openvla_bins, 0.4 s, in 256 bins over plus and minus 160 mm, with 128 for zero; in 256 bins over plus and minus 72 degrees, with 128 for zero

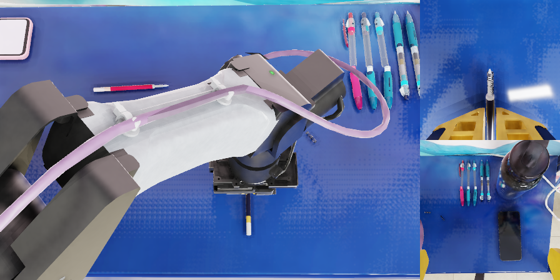R 288 -95 462, 3 -12 99, 100 -1 -3, 93. L 50 54 729, 0 36 93, 100 0 0, 4. Camera 714, -3 -37 -93

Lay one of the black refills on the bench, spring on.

128 128 128 128 128 128 255 129 128 128 128 128 128 0
